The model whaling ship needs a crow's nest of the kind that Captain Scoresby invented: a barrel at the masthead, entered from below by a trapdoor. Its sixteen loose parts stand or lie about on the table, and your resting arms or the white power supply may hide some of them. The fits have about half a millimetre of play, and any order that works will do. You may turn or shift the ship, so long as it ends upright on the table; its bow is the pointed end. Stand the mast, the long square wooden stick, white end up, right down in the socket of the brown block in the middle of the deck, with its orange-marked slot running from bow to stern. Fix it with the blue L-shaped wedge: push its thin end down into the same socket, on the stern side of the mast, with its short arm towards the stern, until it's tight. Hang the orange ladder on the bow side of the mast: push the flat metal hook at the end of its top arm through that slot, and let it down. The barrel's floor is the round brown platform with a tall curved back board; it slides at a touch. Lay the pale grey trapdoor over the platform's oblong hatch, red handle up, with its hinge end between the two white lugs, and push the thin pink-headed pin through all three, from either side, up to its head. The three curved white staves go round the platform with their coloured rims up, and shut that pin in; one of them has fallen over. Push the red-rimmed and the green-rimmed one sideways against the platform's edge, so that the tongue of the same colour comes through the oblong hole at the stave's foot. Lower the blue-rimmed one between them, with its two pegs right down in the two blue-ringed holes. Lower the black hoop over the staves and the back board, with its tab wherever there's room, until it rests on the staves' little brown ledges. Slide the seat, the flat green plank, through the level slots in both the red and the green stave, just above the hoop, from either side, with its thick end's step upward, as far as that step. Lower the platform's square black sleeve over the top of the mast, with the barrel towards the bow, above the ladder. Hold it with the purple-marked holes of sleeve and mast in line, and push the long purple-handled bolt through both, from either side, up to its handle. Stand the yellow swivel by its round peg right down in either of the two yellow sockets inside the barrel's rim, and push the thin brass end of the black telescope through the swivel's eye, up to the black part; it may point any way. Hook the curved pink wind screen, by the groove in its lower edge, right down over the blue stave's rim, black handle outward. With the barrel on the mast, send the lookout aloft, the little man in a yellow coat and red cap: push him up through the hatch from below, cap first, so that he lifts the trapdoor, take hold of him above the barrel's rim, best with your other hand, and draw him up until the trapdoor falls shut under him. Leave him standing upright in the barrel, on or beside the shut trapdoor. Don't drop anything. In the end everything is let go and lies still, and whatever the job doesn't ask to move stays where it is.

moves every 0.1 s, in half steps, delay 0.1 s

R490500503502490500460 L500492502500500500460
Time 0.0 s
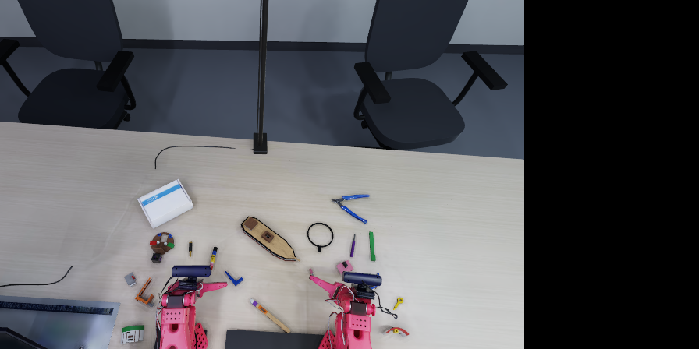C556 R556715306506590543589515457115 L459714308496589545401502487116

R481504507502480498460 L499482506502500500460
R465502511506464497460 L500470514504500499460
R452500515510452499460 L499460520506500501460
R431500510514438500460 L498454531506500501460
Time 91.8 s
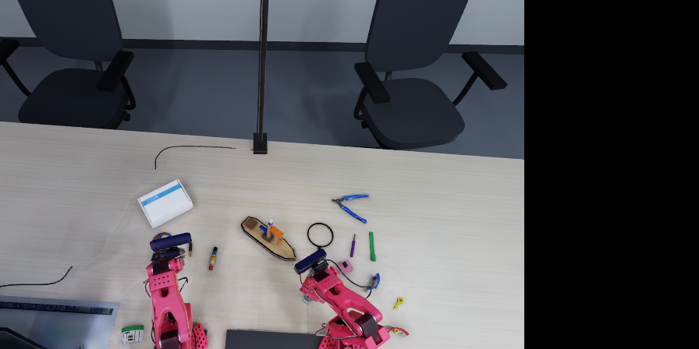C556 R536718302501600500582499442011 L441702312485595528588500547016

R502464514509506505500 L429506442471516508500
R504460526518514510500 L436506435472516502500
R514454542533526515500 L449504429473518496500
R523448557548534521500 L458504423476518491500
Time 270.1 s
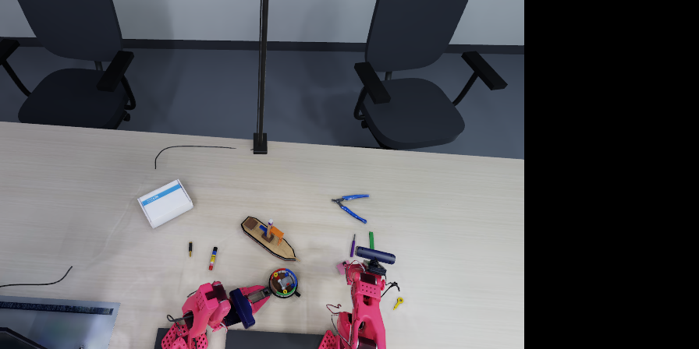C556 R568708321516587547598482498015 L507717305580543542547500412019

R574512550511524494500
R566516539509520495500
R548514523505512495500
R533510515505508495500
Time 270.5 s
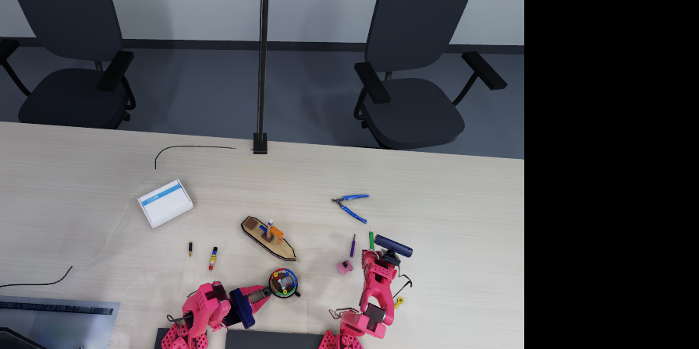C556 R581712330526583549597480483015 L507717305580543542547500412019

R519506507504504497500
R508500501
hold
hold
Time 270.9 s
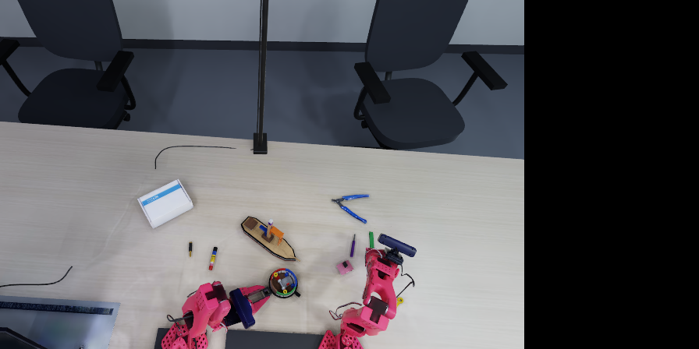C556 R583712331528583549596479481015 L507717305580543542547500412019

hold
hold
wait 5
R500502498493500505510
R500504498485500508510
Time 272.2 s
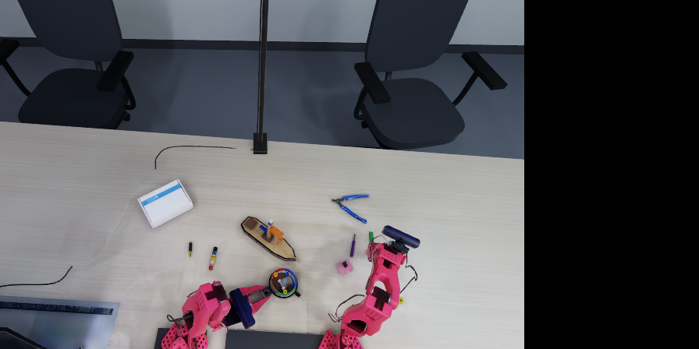C556 R584713330516595526598488485025 L507717305580543542547500412019

R501502496466500519500
R502502498472500514500
R500502498477500511500
R500502498483500509500
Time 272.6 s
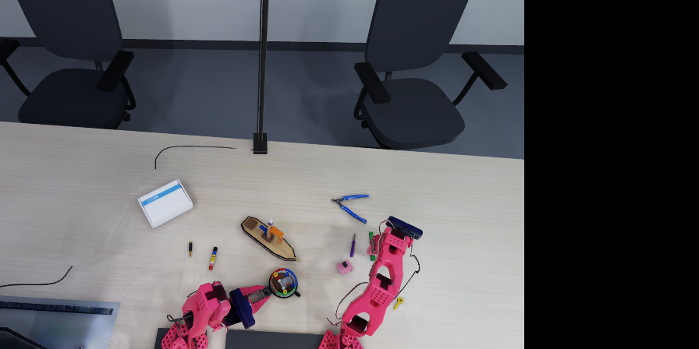C556 R584714330505600505599496487025 L507717305580543542547500412019

R499506496489500506500
R499512496491500505500
R499520494492500503500
R497524494
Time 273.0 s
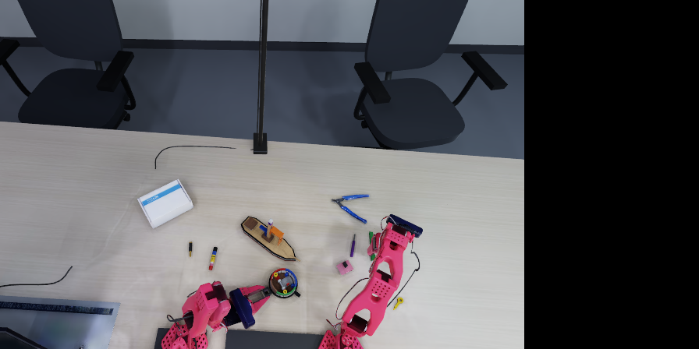C556 R584716330502600500599498487025 L507717305580543542547500412019

R497520496
R497518494
R494510499498500500500
R490502501500500500500
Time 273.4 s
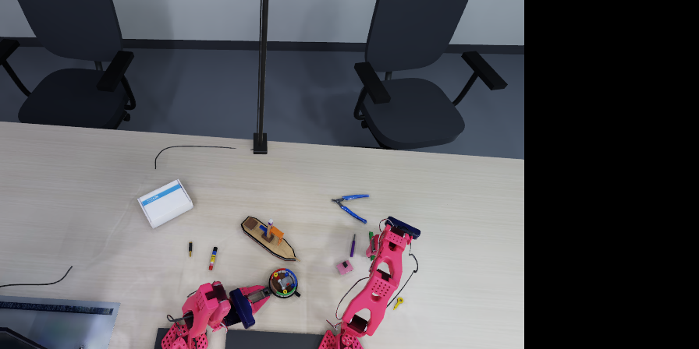C556 R584719330502600500599498487025 L507717305580543542547500412019

R488500502
R490502498
R490504499
R492502501
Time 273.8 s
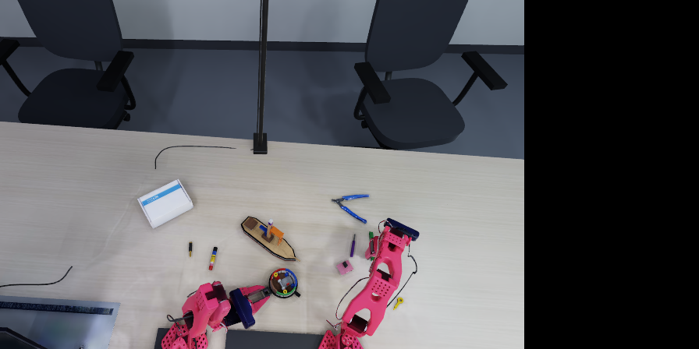C556 R584720329502600499599498487025 L507717305580543542547500412019

R492500501
R492500499
R494500501
R496502499
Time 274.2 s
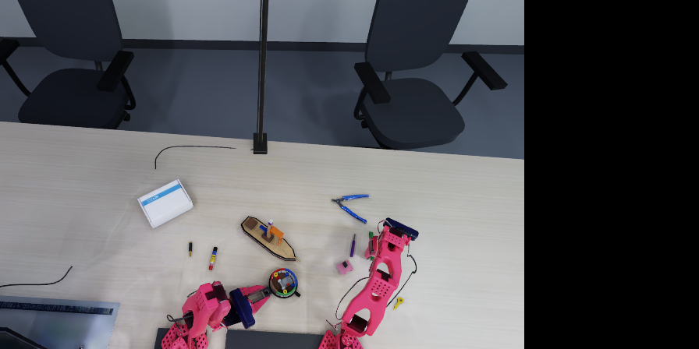C556 R583719329502600499599498487025 L507717305580543542547500412019

R496502499
hold
R500500500500500500475
R500500500500500500475
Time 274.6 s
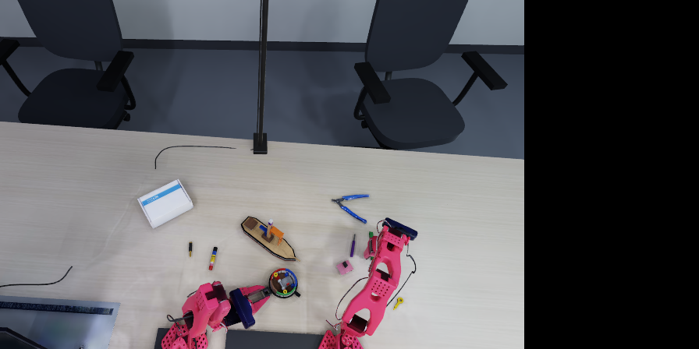C556 R583720329501600498599498487013 L507717305580543542547500412019

R500500500500500500487
R500500500500500500490
R500500500500500500490
R500500500500500500490
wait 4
R500492500 L500496502500500498490
R500482502 L502494502501500496490
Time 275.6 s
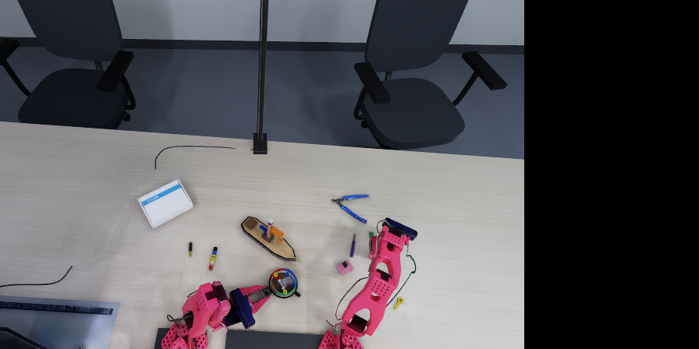C556 R583720329502600499599498487011 L507717305580543542547500412019

R492468503 L501494506501498496490
R486458502 L499492510501496496490
R457454496500492500490 L498494512503494495490
R432452490498488500490 L496494515501492496490
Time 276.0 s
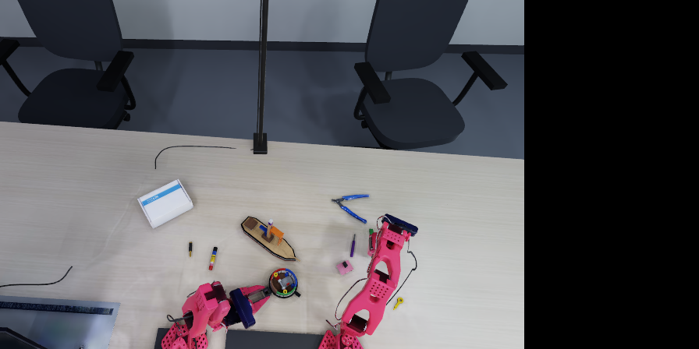C556 R579711330502600501599498488011 L507717305580543542547500412019

R411456473496484503490 L492500513500492500490
R406458464496484503490 L483506511499490504490
R400468452496480501490 L487506508498492502490
R399478446496478501490 L489506508498494502490
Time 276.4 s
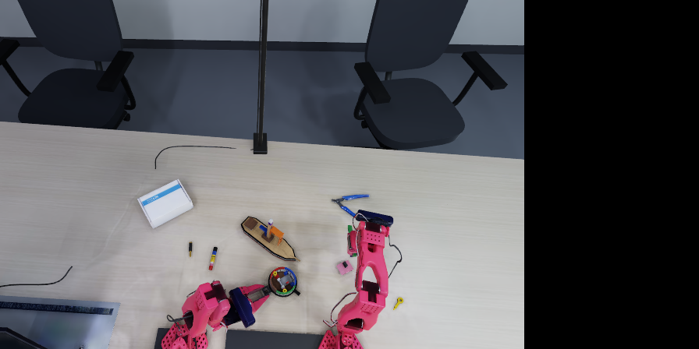C556 R558702324502600501600498502011 L507717306579543544548500412019

R401488436496474501490 L489504508499494504490
R405498431496470501490 L491504505498494502490
R416508422496470499490 L491504505498494502490
R423510414498468500490 L489504508498494502490
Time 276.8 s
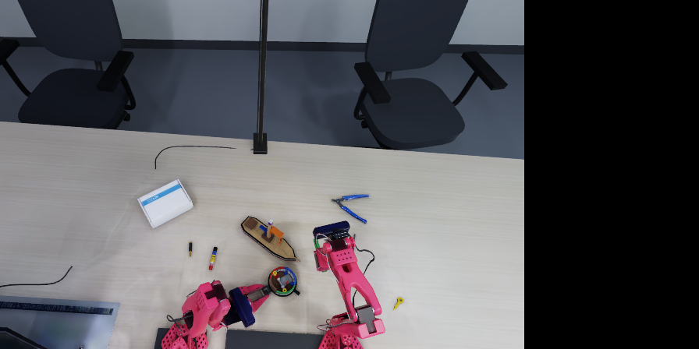C556 R537701309501600500597499522011 L507717306579543544548500412019

R442514412500468500490 L489506508499494504490
R460518407498468498490 L489504506498494502490
R478520422500472498490 L491504505498494502490
R491518439500476500490 L489504508498494502490
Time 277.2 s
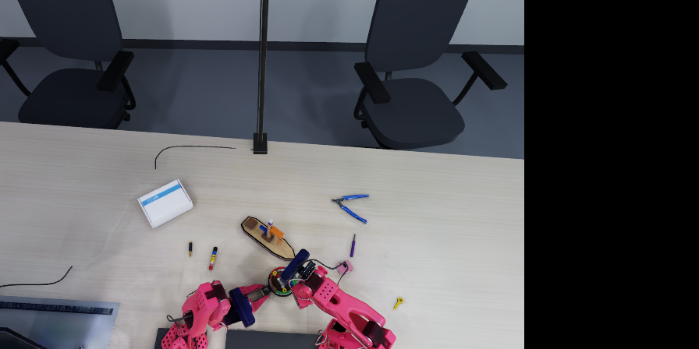C556 R528704290503600500590498544011 L507717306579543544548500412019

R496512458500486500490 L489504508498494502490
R500508474500490500490 L489504506499494504490
R500504488 L489504506498494502490
L491504507498494502490
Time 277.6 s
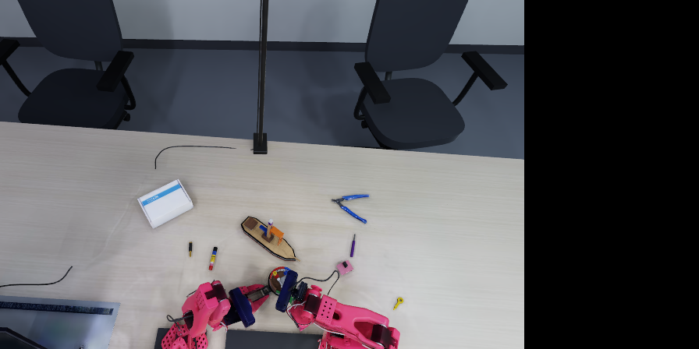C556 R528706284503600500586497551011 L507717306579543544548500412019

L491504507498494502490
L489506506498494502490
L489506506499494504490
L491504505499494504490
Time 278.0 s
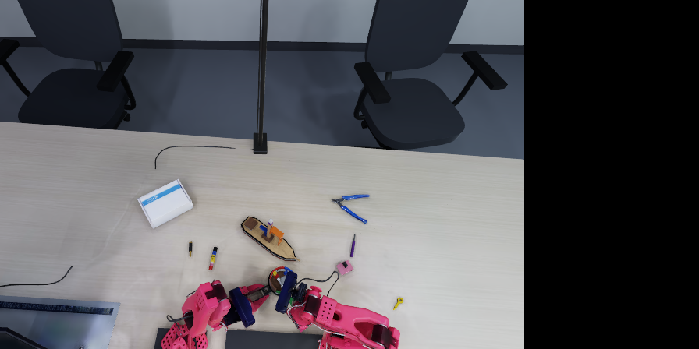C556 R528706284503600500586497551011 L507717306579543544548500413019

L491504505498494502490
L491504505498494502490
R499504496 L492504503498496502490
R501508494 L496504499499500504490
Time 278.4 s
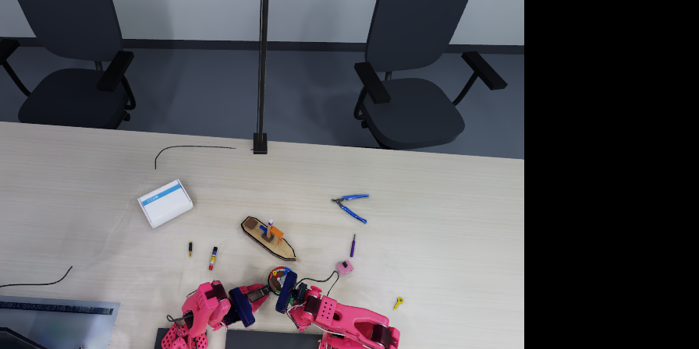C556 R527706284503600500586497551011 L507717306579543544549500413019

R502514490500502502490 L497504496
R504518485500506502490 L497504494498502502490
R505520491500504498490 L497504494
R504520497499500496490 L499504494
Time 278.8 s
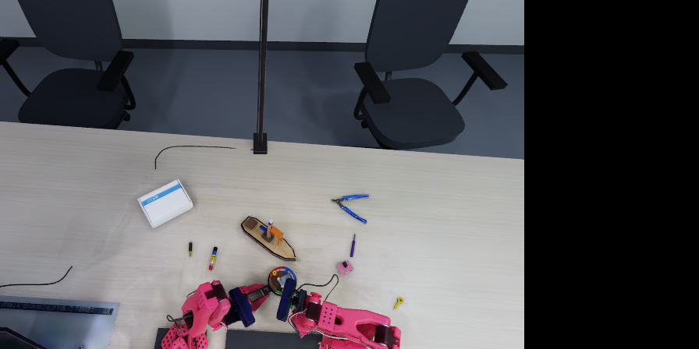C556 R528710282501600501587499549011 L507717306579543544549500413019

R502510500 L499504494
R501506504 L499504494
R499508506 L499504494
R501512504 L499504494
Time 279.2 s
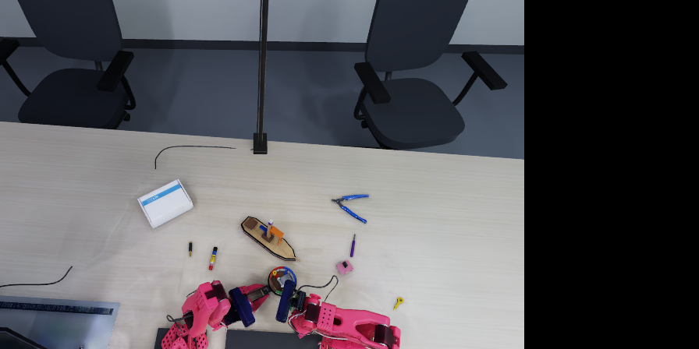C556 R527711282501600501587499549011 L507717306579543544549500413019

R503514504 L499504494
R503510504 L499504494
R502508502 L499504494
R502510502 L499504494
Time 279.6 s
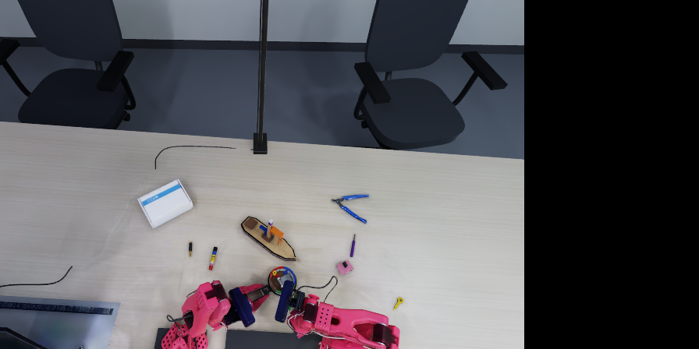C556 R527714282501600501587499549011 L507717306579543544549500413019

R502506502 L499504494
R502502502 L499504494
L499504494
L499504494
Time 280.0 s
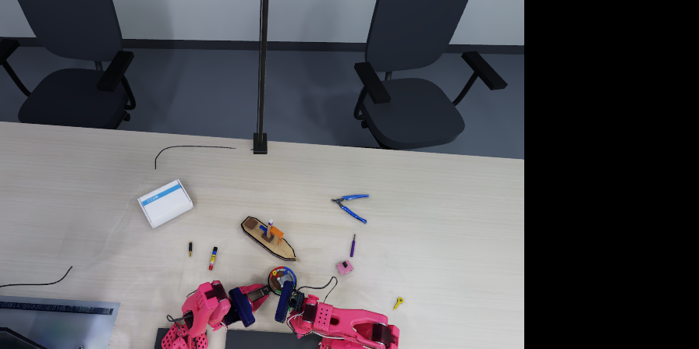C556 R527714282501600501587499549011 L507717306579543544549500413019

L499504494
L499504494
L499504494
L499504494
R504502499500500498490 L499504494
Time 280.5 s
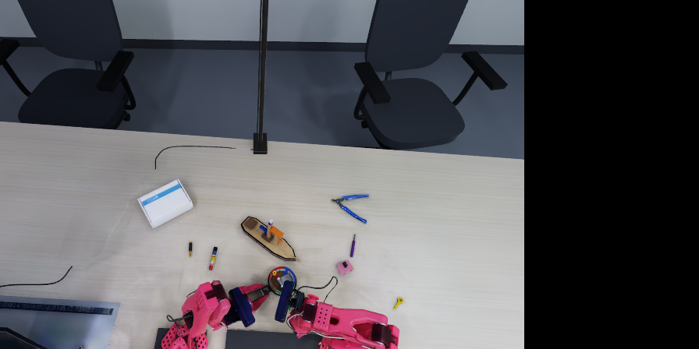C556 R527714282502600500587498549011 L507717306579543544549500413019

R506502499499500496490 L497504494
R502500502500500498490 L499504494
R497498505500498502490 L499504494
R493498507 L497504496
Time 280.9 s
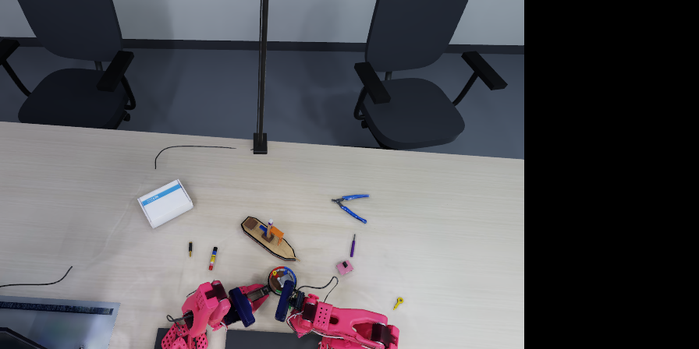C556 R528715282503600500587498549011 L507717306579543544549500413019

R493498509 L498502498
R492498511 L498502498
R490498514 L498502498
R492498511
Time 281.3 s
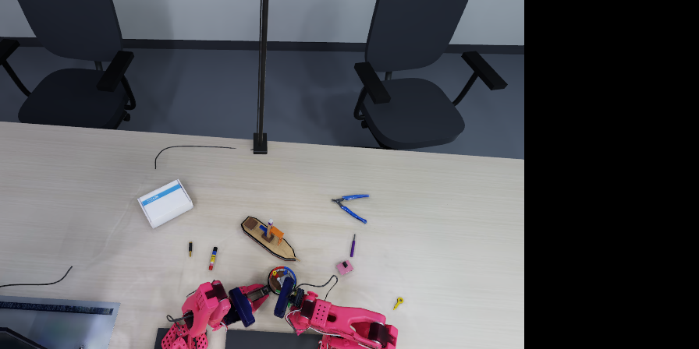C556 R527715284503600500587498550011 L507717306579543544549500413019

R494498511
R492498513
R490496514
R492496511 L498502498
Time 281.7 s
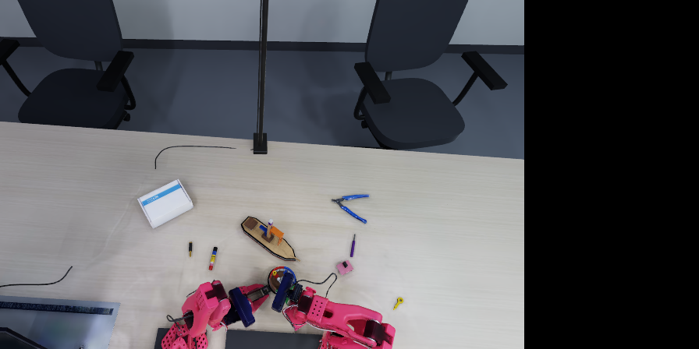C556 R526715286503600500587498550011 L507717306579543544549500413019

R492498511
R492498513 L498502498
R490498516
R492498511
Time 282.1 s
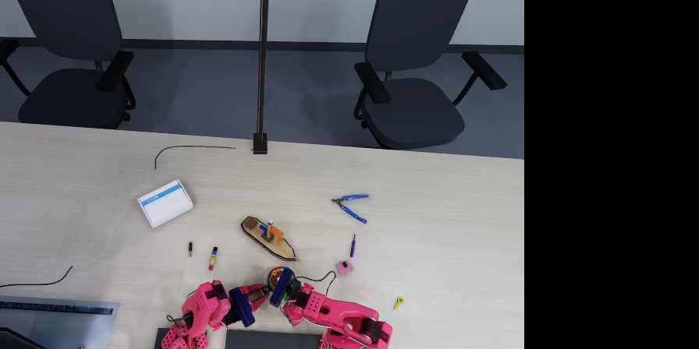C556 R524715288503600500586498550011 L507717306579543544549500413019

R494496511
R492496513
R490498516
R492498511
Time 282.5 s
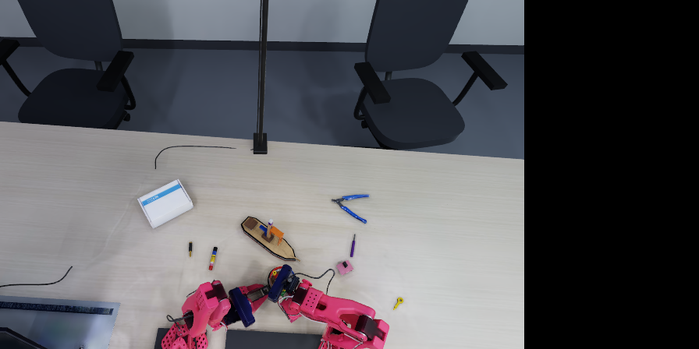C556 R523715290503600499586498550011 L507717306579543544549500413019

R492498511
R492498515 L498502498
R492496513
R492496513
